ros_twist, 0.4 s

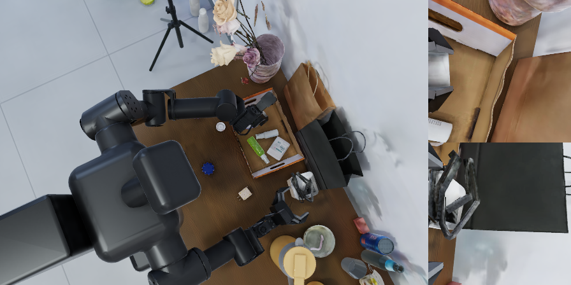R 456 -232 163, 95 14 -26, 14 -99 0, 107. L 492 147 56, 49 12 -86, 24 -97 0, 44. Camera 183 -98 1488, 5 15 -99, 90 -43 -2

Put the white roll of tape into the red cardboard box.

right_twist: {linear: {x: 0.000, y: 0.000, z: 0.000}, angular: {x: 0.00, y: 0.00, z: 0.00}}
right_gripper: {position: 0.106}
left_twist: {linear: {x: 0.005, y: 0.017, z: -0.055}, angular: {x: 0.00, y: 0.00, z: 0.05}}
left_gripper: {position: 0.057}
